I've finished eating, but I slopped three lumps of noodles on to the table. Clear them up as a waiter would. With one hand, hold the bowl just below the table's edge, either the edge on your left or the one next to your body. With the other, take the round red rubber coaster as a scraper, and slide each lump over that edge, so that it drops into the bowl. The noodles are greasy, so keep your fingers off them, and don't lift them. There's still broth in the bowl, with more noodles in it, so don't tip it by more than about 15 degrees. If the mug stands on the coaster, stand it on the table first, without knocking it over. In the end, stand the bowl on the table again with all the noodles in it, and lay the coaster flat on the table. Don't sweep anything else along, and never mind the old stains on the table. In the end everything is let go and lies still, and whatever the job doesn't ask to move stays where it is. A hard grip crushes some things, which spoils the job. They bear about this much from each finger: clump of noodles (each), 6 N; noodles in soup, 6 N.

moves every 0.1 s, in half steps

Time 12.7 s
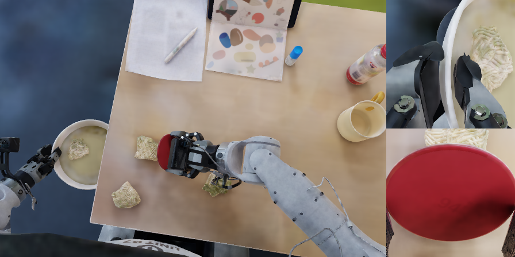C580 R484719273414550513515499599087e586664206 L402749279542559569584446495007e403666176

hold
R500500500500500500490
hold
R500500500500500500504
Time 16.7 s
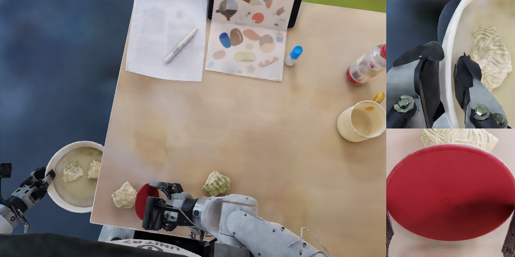C580 R471721242415550514515499599087e586667190 L398749262542559569584446495007e397657166

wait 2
R487500501
R475500503
R454500508
R440500511
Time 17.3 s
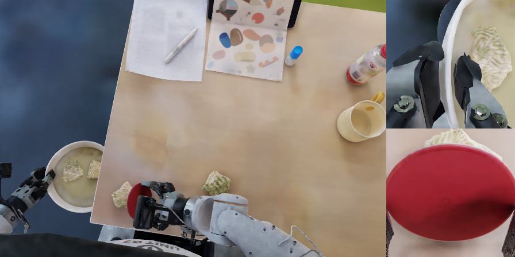C580 R464721243415550514515499599087e581670191 L398749262542559569584446495007e396657166

R433498511
R436500512 Le485492500
R436500512 Le483490500
R435500511
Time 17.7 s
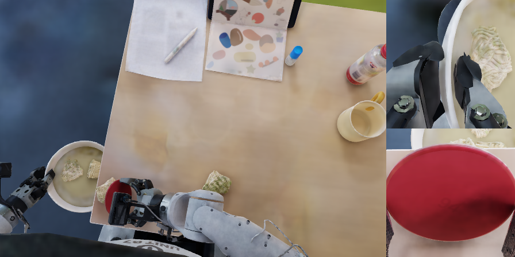C580 R451721245415550514515499599087e571675195 L398749262542559569584446495007e395656166

R435498511
R436500512
R438500512
R440500511
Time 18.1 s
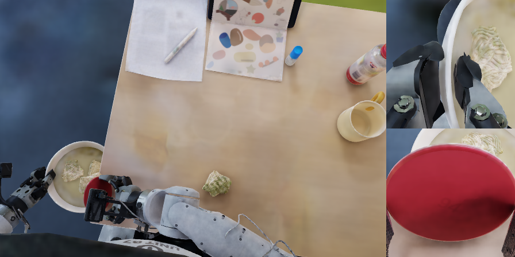C580 R439721246415550514515499599087e561678198 L399749262542559569584446495007e395656166

R467494509
R492488507 Le485492500
R546472508 L499500503e484492502
R588452506 L500500504
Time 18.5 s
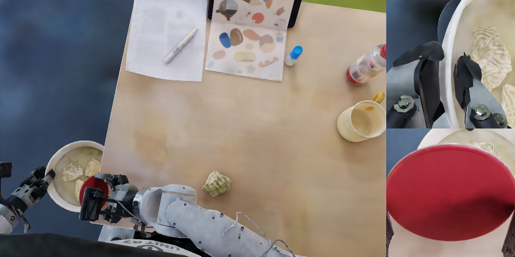C580 R441717247414550513515499599087e562677198 L398749262542559569584446495007e393655167

R616450510 L498500507
R619452507 L496500512
R628470508e595454462 L495500515
R631486506e593444459 L495500515
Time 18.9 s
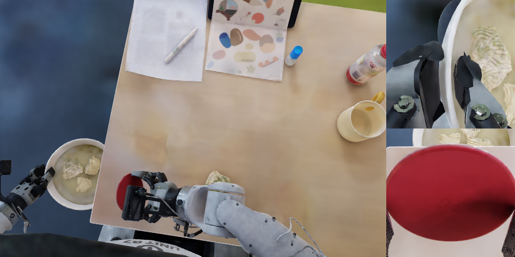C580 R465708248414549513515499599087e582669192 L398749264542559569584446495007e392656168

R636498506 L495500515
R636502506 L494500513
R636504506 L495500515
R636504506 L495500515
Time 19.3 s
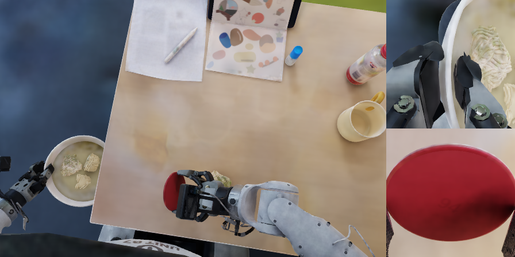C580 R492708249414549513515499599087e599653187 L397749267542559569584446495007e392657169

R638504506 L495500515e482496509
R640506507 L494500513e482496509
R625520506 L496500512
R610532506 L497500514
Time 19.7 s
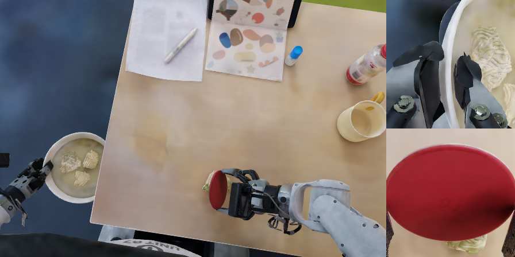C580 R517709249414549513515499599087e608639184 L396749269542559569584446495007e390657171

R583550504 L495500515
R565562507 L495500515
R542552503 L496500510
R529536503 L497500508
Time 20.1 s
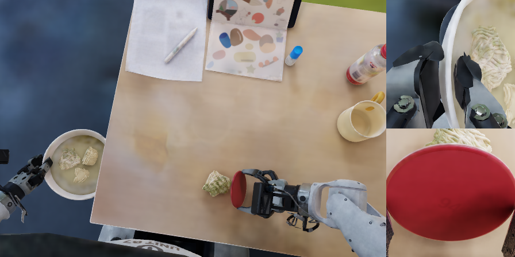C580 R528719250414550514515499599087e608639184 L396749271542559569584446495007e389658172

R514516503 L498500505
R505506502 L497500503
L499500503
hold
hold
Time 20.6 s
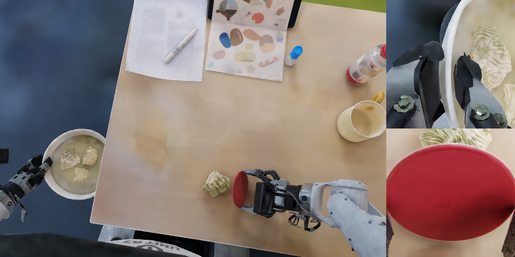C580 R530721250415550514515499599087e608640184 L396749271542559569584446495007e389658173

hold
hold
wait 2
R488500503
R475500503
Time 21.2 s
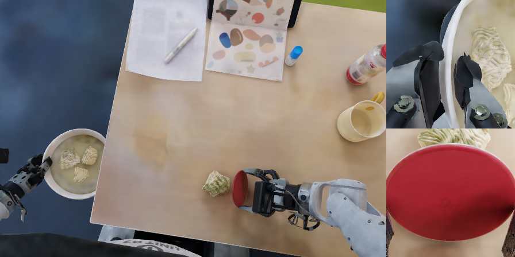C580 R529722250415551514515499599087e607641184 L396749271542559569584446495007e389658173

R451496507
R435496511
R423494511
R419494513
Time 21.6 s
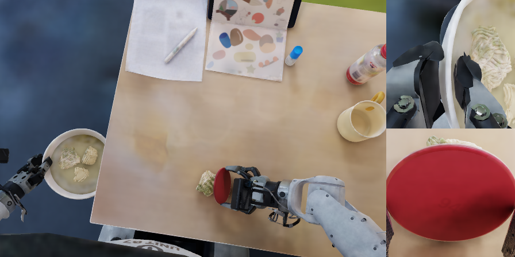C580 R516722252415551514515499599087e604647185 L396749271542559569584446495007e389658173

R413494513
R411494514e472542526
R410494512e468542528
R412494511
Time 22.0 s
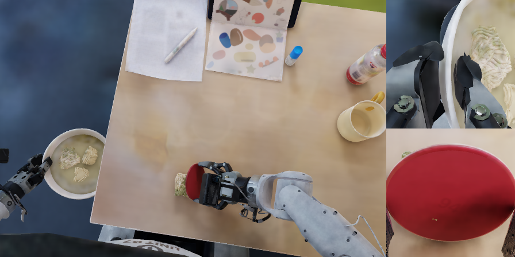C580 R499722255415551514515499599087e597656189 L396749272542559569584446495007e389658173

R410492512
R411494514
R411494514
R413496513
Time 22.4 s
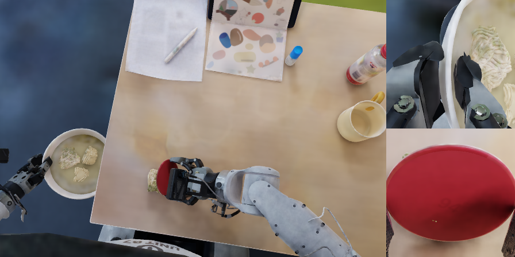C580 R481721258415551514515499599087e587666194 L396749272542559569584446495007e389658173

R413496513
R413498513
R413498513
R413498513
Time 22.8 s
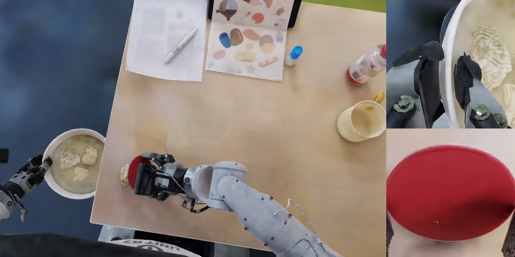C580 R464721260415550514515499599087e575673199 L396749272542559569584446495007e389658173

R416498512
R421498512
R426498510
R431498510
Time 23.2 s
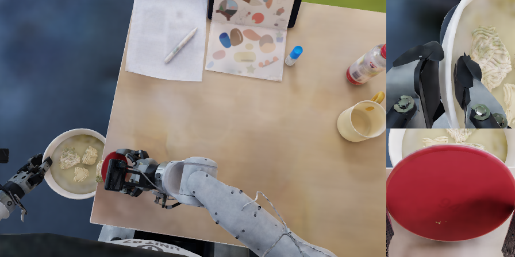C580 R448721263415550514515499599087e562677204 L396749272542559569584446495007e389658173

R435500511
R437500510
R454500508
R467500504
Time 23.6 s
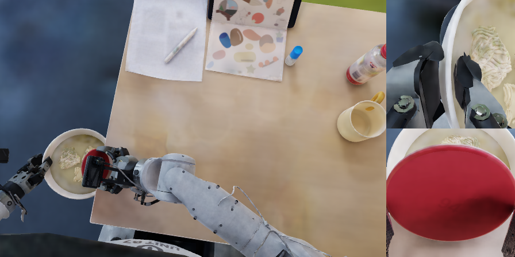C580 R437721264414550514515499599087e553678208 L396749272542559569584446495007e389658173

R486502503
R494500500
hold
hold
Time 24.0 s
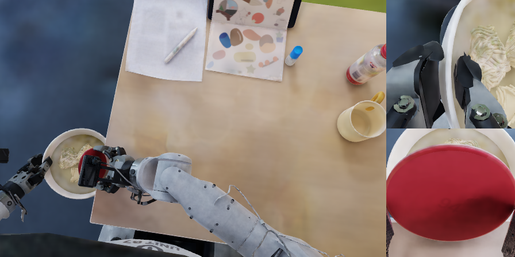C580 R435721264414550514515499599087e552678208 L396749272542559569584446495007e389658173

hold
hold
R521496505496502495500 L489500504
R542492507494506490500 L475500508
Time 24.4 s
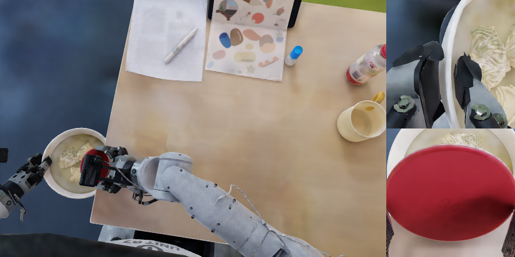C580 R437721264416552513515500599087e552678208 L395749272542559569584446495007e389658173

R579480516491514482500 L456496515
R604474519487518473500 L443492518
R617480525486518471500 L454468520499498496493
R619488524487518473500 L473446519500498494493
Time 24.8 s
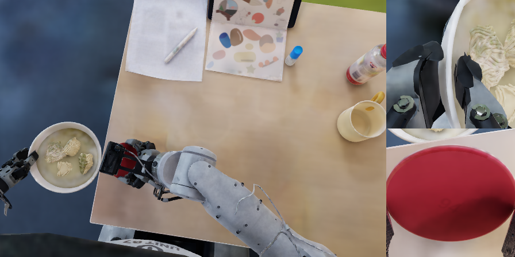C580 R459718268430570517528506596087e562676206 L386744276543558569582444496008e384656176

R624502526486520471500 L496426517502500493492
R624506524486520469500 L505418513499502492492
R624508524487520468500 L519408510
R622508527487518468500 L526404511
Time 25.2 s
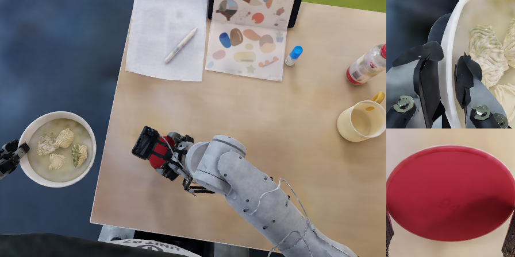C580 R485720272451586516543507590087e570673207 L388727279546556569580440496008e380650171

R624508524486518469500 L536398509
R624508526486520471500 L538396509
R624510526486520469500 L546406508
R624510526485520467500e547460537 L555420508
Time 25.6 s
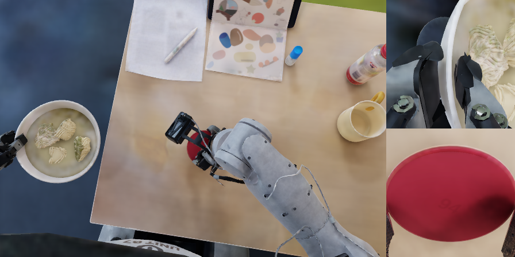C580 R510723277474596511557506582087e576669211 L397707282546556569580440496008e380643165

R622516525487520468500e549454541 L578454506
R627524527487518467500 L597480505
R595532516488514475500 L611498503
R569534516492510480500 L615498508
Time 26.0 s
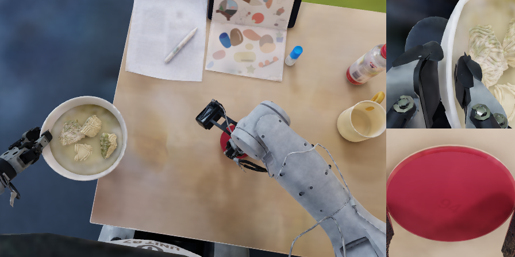C580 R532728281495600504567500574087e584661218 L416704283545557569581441496008e383646163

R534530504493504488500e509478529 L616498510
R512522502495502493500e507478529 L618498509e543542506
R505510502 L613500507e547542509
R504504500 L608500507
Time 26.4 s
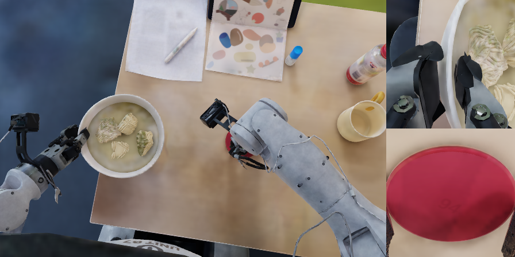C580 R535732281500600502568499573087e585658222 L438705285545557569581441496008e390653165

L579508505
Re514472520 L555514502
Re517466526 L528526500
R505500502 L519530499
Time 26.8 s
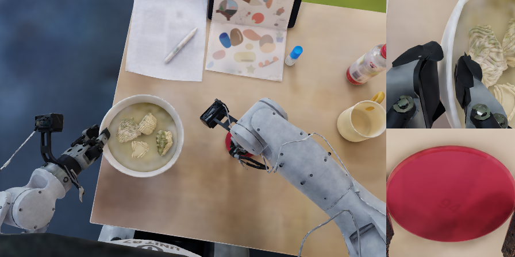C580 R535732281500600501568499573087e587655224 L448708285546556569580440495008e394657167

L511524500
L507520497
R499500498498500501518e510474520 L502516495498498501514
R500500500499500498518e510474520 L502510495498500501511
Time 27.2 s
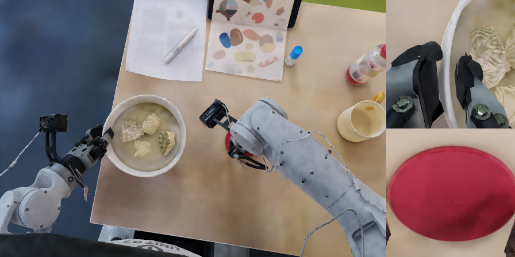C580 R534732281498600501568501573091e587653225 L449710286546555570579439495009e395658168

R505500502501500497512 L500510496498500501508
L498510494
L497512493
L497512493
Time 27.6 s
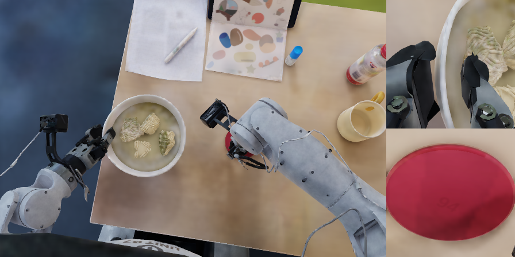C580 R535732281500600501568499573103e588652226 L449710286546554570579439495017e395658168

L498510494
L499506496
L499504498
hold
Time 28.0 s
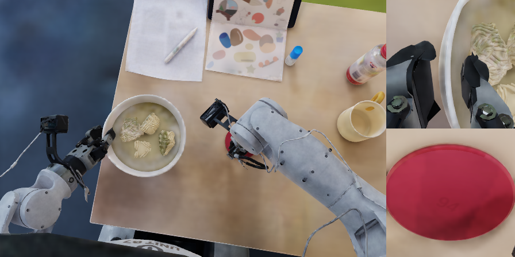C580 R535732281500600501568499573103e588652227 L449710285546555570580440495017e396658167

hold
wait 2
R500488500 L494488500
R500476500 L486476501
R504448499510500509500 L471450503
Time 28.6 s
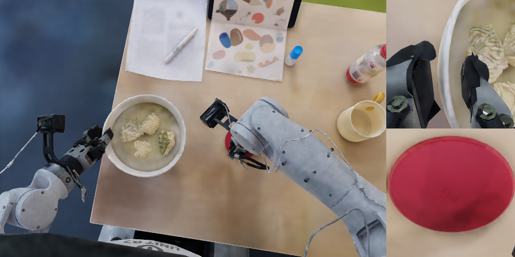C580 R535730281500600501568500573103e589651227 L448709285546555569579439496017e395657167

R507426497518500519500e564450466 L460434503
R512416493523500525500e577438444 L457426504
R516416492528498528500 L457428504
R513440490521500520500 L465444505
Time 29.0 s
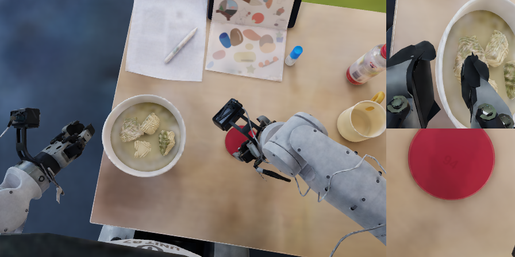C580 R536713280480596519568500573103e603640215 L439694285546555569579439496017e391653165

R511466489511500511500 L476460505
R502486495504500505500 L488480503
R502496499 L494490502
hold
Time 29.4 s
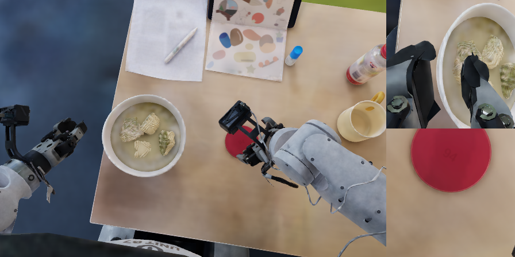C580 R537710279477595522568499573103e606638211 L437690286546555570580440496017e389652164

hold
hold
hold
hold
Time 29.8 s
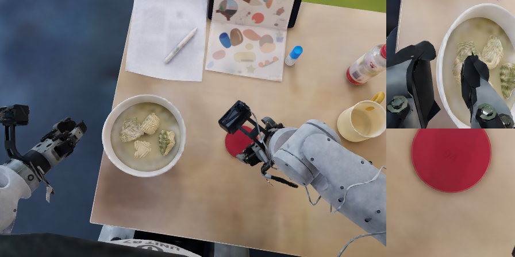C580 R537710279477595522568499573103e606638211 L437690286546555570580440496017e389652165

hold
hold
hold
hold
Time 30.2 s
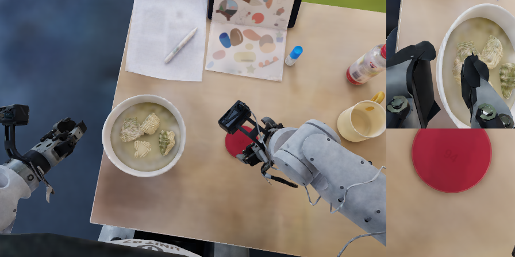C580 R537710279477595522568499573103e606638211 L437690286546555570580440496017e389651165

hold
hold
hold
hold
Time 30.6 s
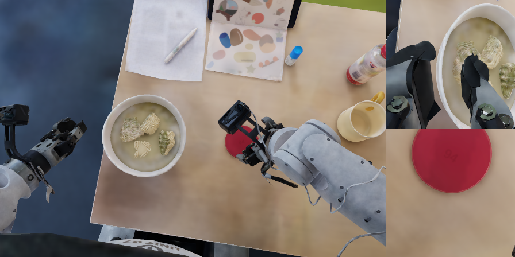C580 R537710279477595522568499573103e606638211 L437690286546555570580440496017e389651165

done
